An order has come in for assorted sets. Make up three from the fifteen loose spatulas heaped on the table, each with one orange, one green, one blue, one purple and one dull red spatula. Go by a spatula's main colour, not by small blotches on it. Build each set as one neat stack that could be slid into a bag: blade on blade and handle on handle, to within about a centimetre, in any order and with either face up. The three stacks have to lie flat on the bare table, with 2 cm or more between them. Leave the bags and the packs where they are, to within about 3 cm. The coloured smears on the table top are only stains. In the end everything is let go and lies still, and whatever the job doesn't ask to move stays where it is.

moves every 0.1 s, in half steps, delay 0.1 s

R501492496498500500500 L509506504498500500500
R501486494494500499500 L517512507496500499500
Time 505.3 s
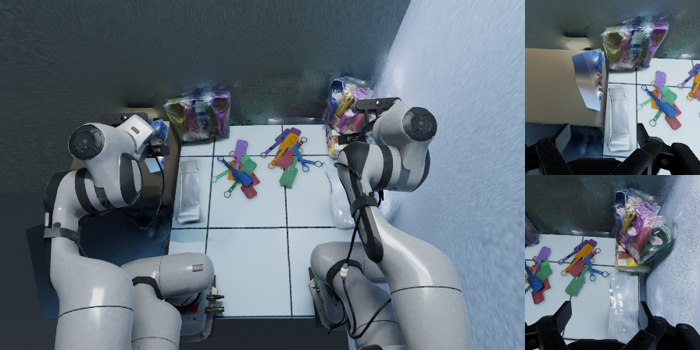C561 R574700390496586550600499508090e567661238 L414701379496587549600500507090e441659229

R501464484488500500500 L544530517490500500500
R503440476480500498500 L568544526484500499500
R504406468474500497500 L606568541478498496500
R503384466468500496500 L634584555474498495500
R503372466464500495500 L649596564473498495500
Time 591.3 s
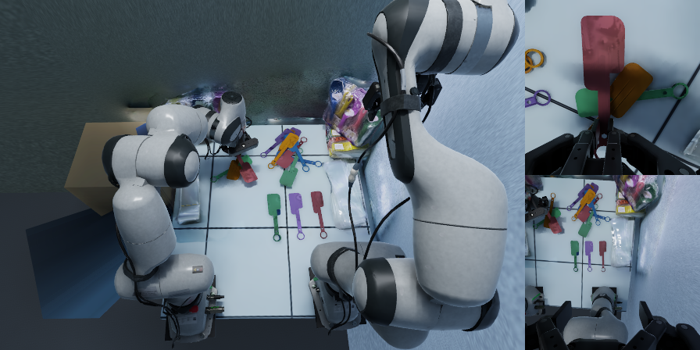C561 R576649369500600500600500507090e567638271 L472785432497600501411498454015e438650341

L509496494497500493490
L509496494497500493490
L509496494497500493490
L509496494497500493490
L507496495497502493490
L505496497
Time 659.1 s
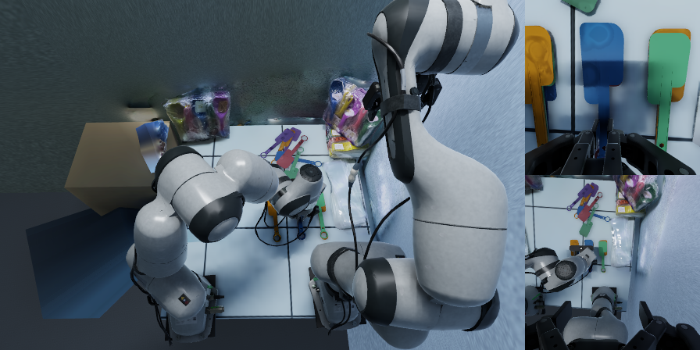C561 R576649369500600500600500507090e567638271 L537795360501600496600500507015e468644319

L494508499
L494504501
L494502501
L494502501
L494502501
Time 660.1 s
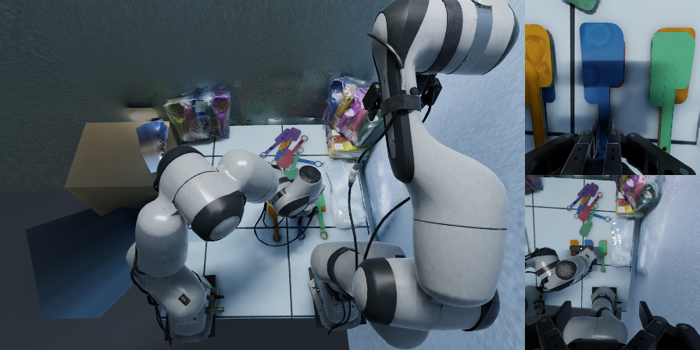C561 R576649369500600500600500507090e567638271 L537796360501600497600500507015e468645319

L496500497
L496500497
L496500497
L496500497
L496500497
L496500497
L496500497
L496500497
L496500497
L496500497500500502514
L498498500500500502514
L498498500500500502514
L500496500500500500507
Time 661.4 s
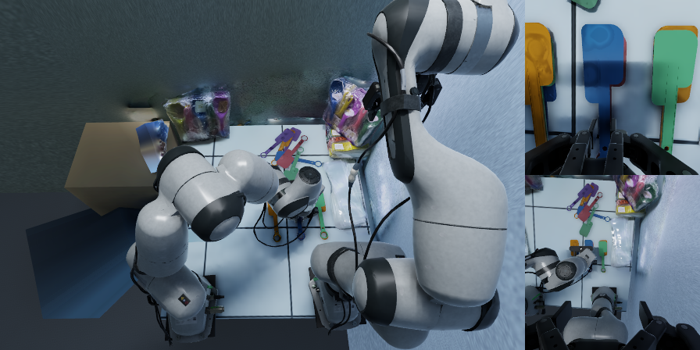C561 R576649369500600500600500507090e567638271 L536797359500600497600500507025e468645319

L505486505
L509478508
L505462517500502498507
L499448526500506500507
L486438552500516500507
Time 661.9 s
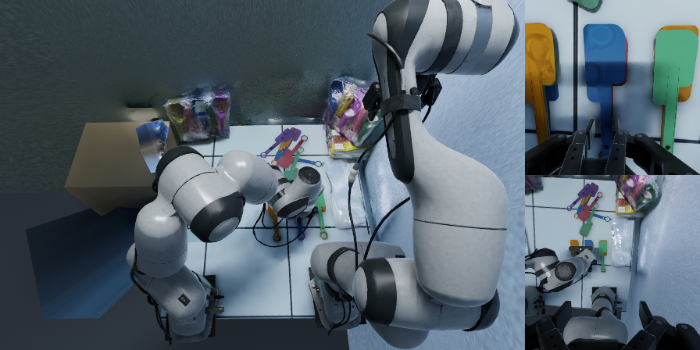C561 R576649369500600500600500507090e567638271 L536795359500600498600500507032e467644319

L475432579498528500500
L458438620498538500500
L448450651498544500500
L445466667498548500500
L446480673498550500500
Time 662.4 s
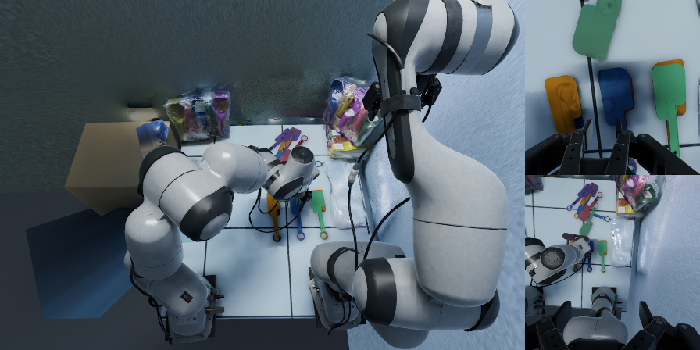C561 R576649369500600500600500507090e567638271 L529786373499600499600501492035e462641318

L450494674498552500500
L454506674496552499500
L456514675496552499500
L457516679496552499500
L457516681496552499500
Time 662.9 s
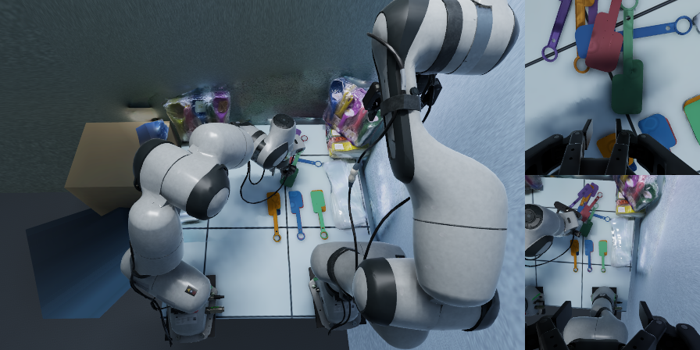C561 R576649369500600500600500507090e567638271 L516782403499600501593501463035e458645327

L456514683496554499500
L464512664494550499500
L470512645494546497500
L485512607494536497500
L497512579496528497500
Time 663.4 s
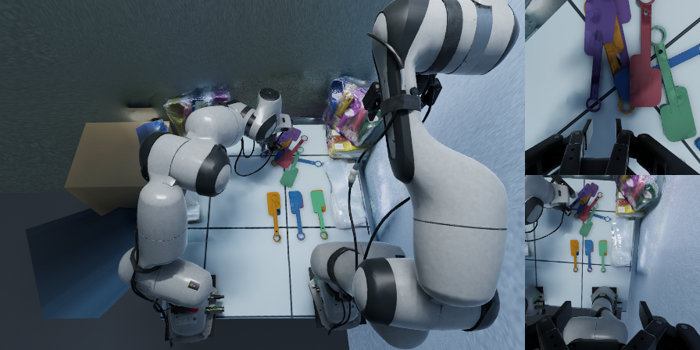C561 R576649369500600500600500507090e567638271 L504782434498600502576502435035e456654342

L507510548496518497500
L511506529494512497500
L511504518494508497500
L509502514494508497500
L509502514495506495500
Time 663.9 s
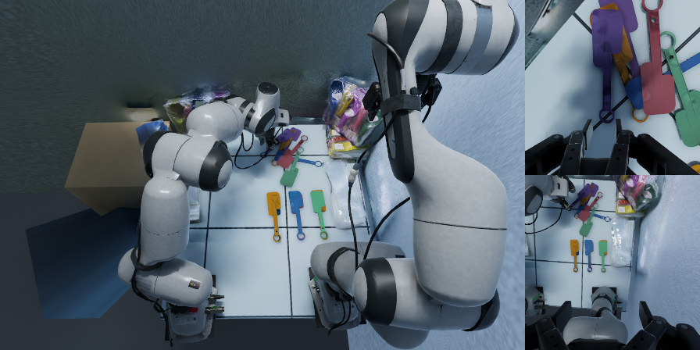C561 R576649369500600500600500507090e567638271 L503783440498600502572503430035e456658346

L508504514495506495500
L508504514497504495500
L506506511
L505504505
L504502501
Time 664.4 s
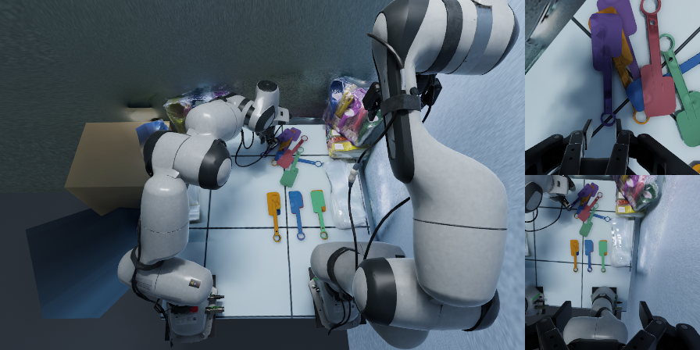C561 R576649369500600500600500507090e567638271 L503784442499600501570501428035e456660348

L505498497
L503496496
L501496496
L501496496
L499496496
L499498496
L499498496
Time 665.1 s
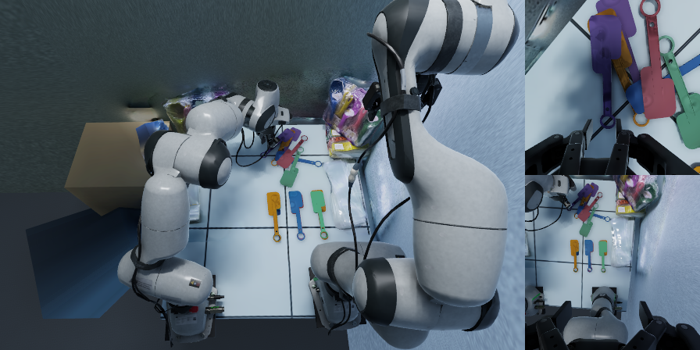C561 R576649369500600500600500507090e567638271 L504784443500600500570500428035e456661349

L499498496
L499498496
L502508500
L506520503
L517540516
L528558526
L533568531
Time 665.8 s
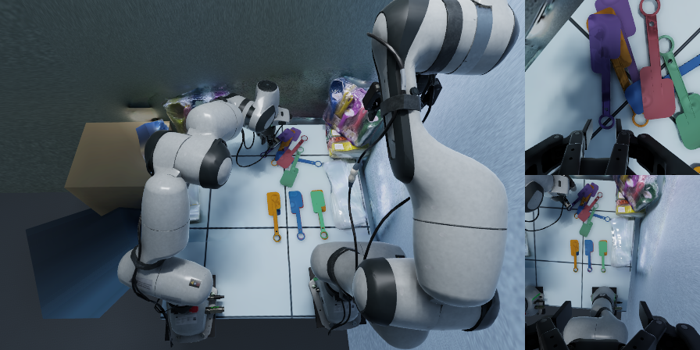C561 R576649369500600500600500507090e567638271 L504785442500600500570500428035e456661349

L532572535
L524560533
L515548529
L509534528506498501500
L506526524506498501500
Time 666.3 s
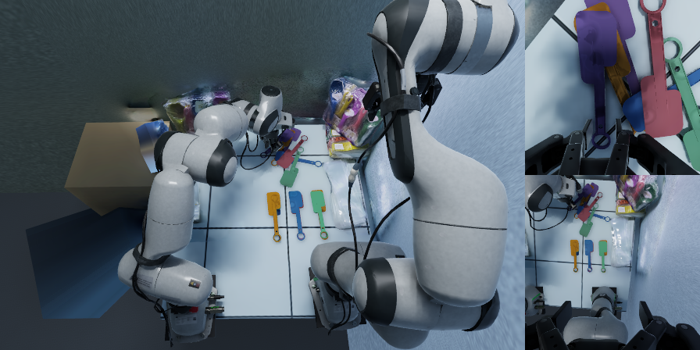C561 R576649369500600500600500507090e567638271 L508795444501600497569497428035e458668354

L506522522506498503500
L506522520506498503500
L506520520506498501500
L506518520506498501500
L504516519508498502500
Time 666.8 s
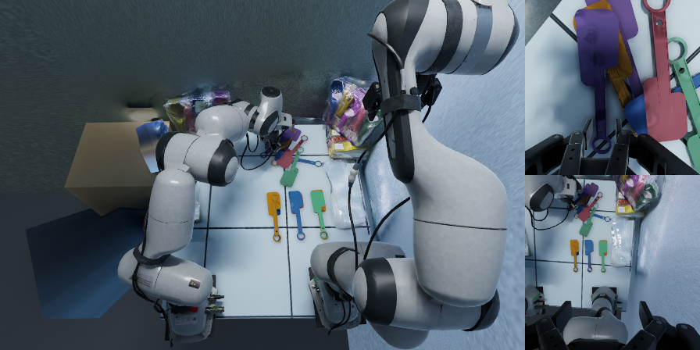C561 R576649369500600500600500507090e567638271 L508796444501600497569497428035e459670355

L506514520508498502500
L504514519506498501500
L503514515
L504510511
L502506509
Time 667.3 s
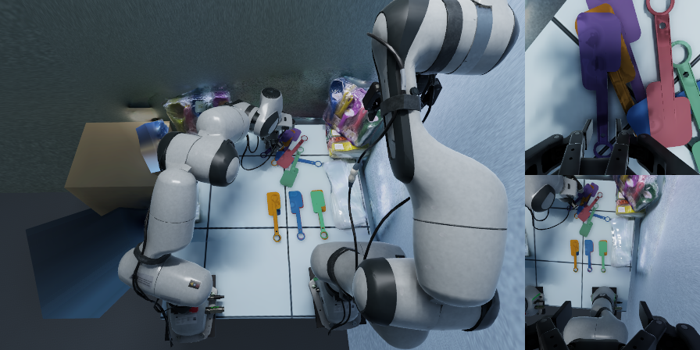C561 R576649369500600500600500507090e567638271 L508798446501600499569498428035e459671355

L499502504
hold
L496498499
L496498499
hold
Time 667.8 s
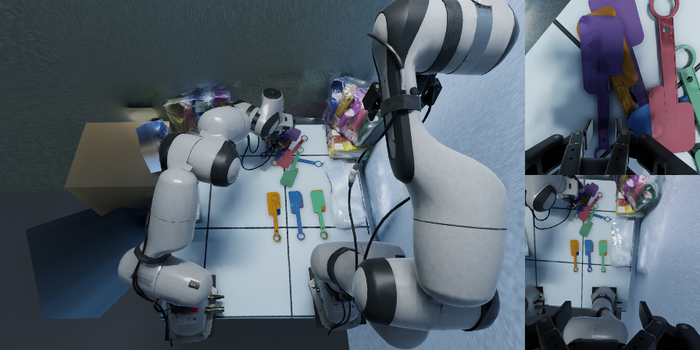C561 R576649369500600500600500507090e567638271 L509799447500600500570499429035e460672356

hold
L498500498500500502464
L498500498500500502464
L498500498500500500465
L499502496500500500481
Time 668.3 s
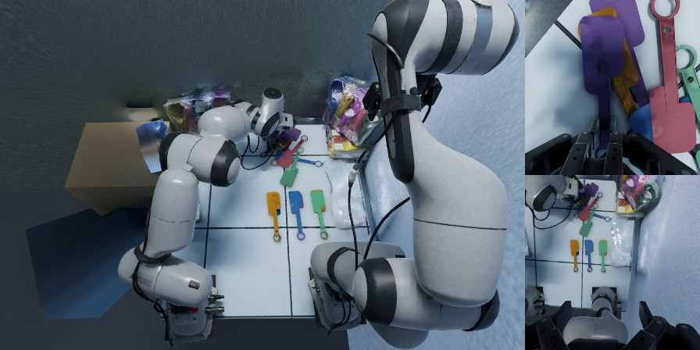C561 R576649369500600500600500507090e567638271 L509798447500600500570500429017e460672356

L499502496500500500486
L499502496500500500486
L499492496500500500486
L499482496
L499464496
L499446496
L497436495
L496432491
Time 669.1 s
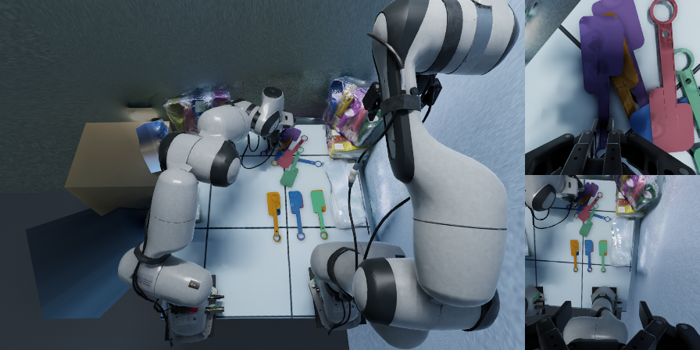C561 R576649369500600500600500507090e567638271 L509797448500600501570501429014e460671355

L496442487
L497452483
L500468482
L500476482
L500484480
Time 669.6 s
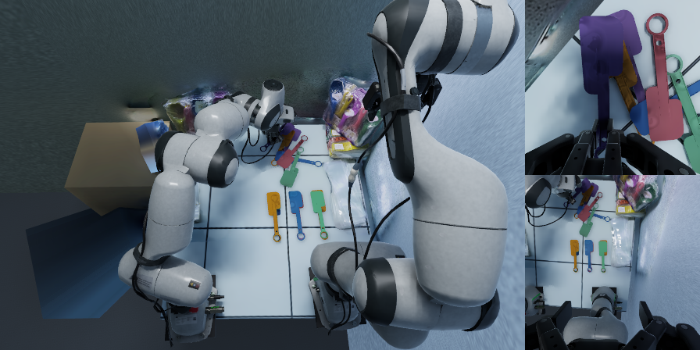C561 R576649369500600500600500507090e567638271 L509788449499600502570502429014e459667353

L500486480
L500486480
L500486480
L501488482
L501490486
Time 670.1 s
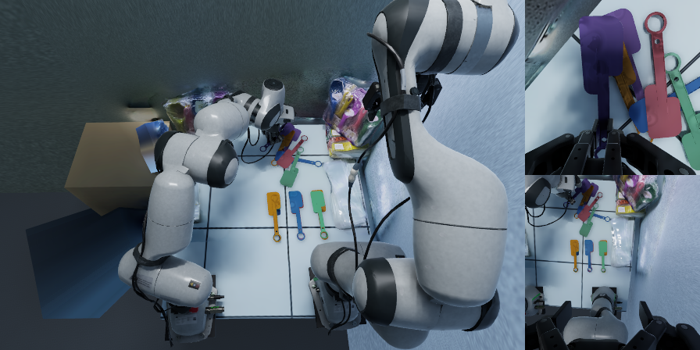C561 R576649369500600500600500507090e567638271 L509787448499600501570502429014e459667353

L502494490
L501498496
hold
L500504502
L500504502
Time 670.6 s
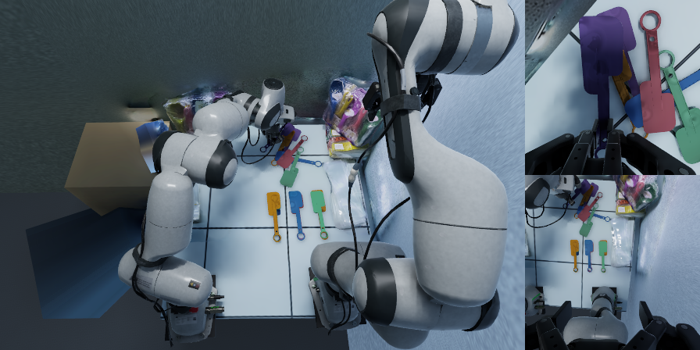C561 R576649369500600500600500507090e567638271 L509786446499600500570501429014e459665351

L502504502
L504502503
L503502505
L503502505
L501502504
L501502504
L502500492500498500490
L503496482500494500490
L504494448500484500490
L504490417500474502490
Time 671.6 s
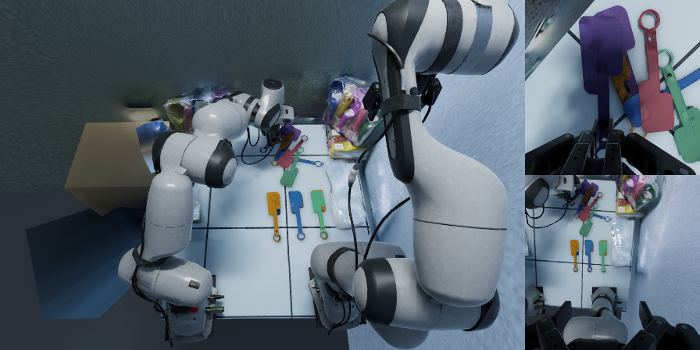C561 R576649369500600500600500507090e567638271 L509786446500600500571500429014e458665352

L503486370502462502490
L503480336504456503490
L501480309504452503490
L497480298504450503490
L491480296504448503490
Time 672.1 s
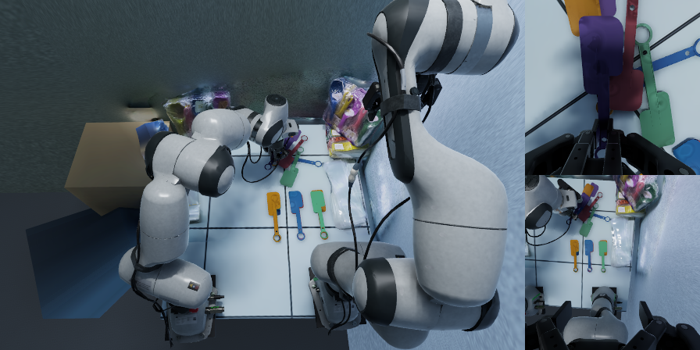C561 R576649369500600500600500507090e567638271 L512787422500600497585498447014e458654341

L488482298506448503490
L490484302506448503490
L493484305506448501490
L497486308504448501490
L496488310504450501490
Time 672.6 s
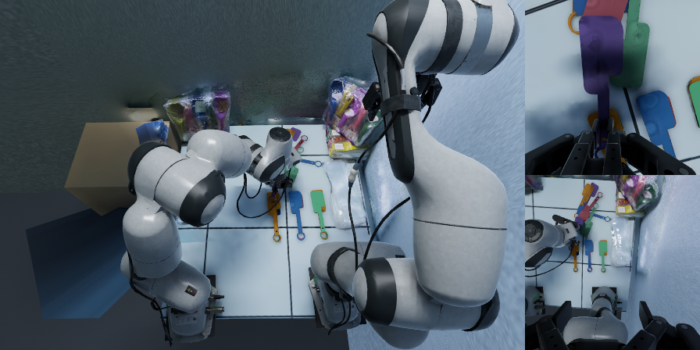C561 R576649369500600500600500507090e567638271 L513786389499600496596500472014e457642323

L496496334506452499490
L495504358506456499490
L495516401506466499490
L497526434506474499490
L498530467507482497490
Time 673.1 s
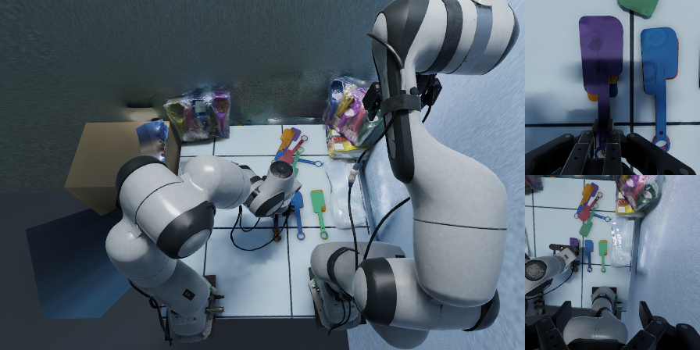C561 R576649369500600500600500507090e567638271 L513789357499600496600501499014e454636308

L503530486505488497490
L505528495504494499490
L508526500
L510522502
L509516504
